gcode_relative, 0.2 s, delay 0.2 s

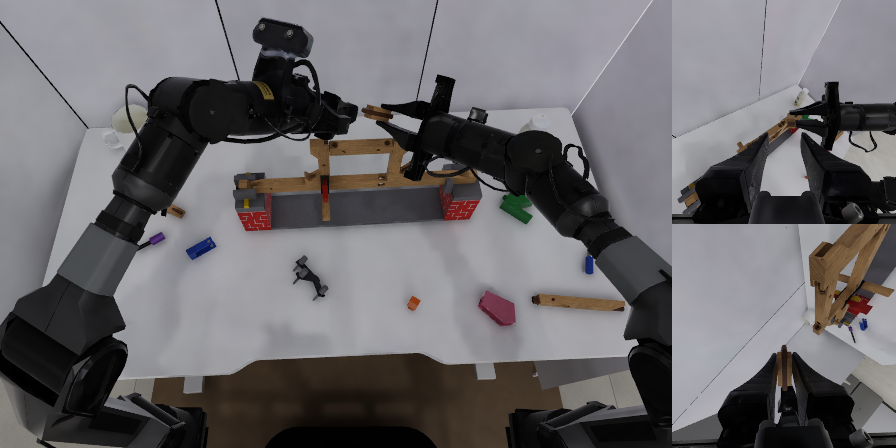R 419 -42 334, 60 74 -31, -68 27 -68, 17. L 387 35 390, 51 -63 -59, -60 -75 28, 40. Camera -5 23 834, 44 2 -90, 1 -100 -2

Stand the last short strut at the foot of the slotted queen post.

T1 G91 G1 X0.6 Y0.2 Z1.1 A0.5 B0.5 C-0.4 S0.0
T2 G91 G1 X1.4 Y-3.9 Z-1.5 A-0.3 B-0.2 C-0.5 S39.6
